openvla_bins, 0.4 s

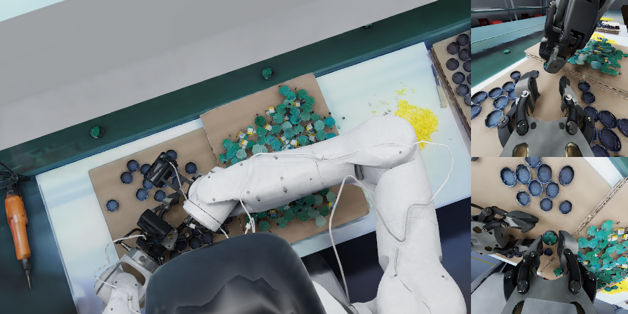R -86 75 1250, -21 -1 98, 58 -80 12, 28. L -110 101 1265, 58 -79 22, 81 58 -9, 40. Camera 1296, 0 -15 -99

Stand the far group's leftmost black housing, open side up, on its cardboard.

175 77 126 129 131 157 45 92 143 118 83 97 133 89
